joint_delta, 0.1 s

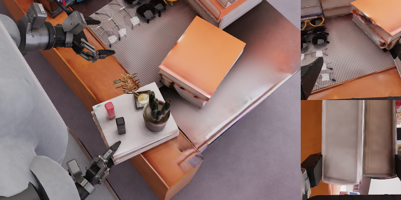R joints -93 75 -12 59 -70 -21 67, 171 -50 50, 96 27 -5, 4 1 100, 80. L joints 113 -73 -27 -121 -12 12 -1, 300 197 168, 79 -15 -59, -16 -99 4, 100. Camera 99 -306 1055, 20 30 -93, 83 -56 0

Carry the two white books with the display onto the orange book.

R502503500502498501520459
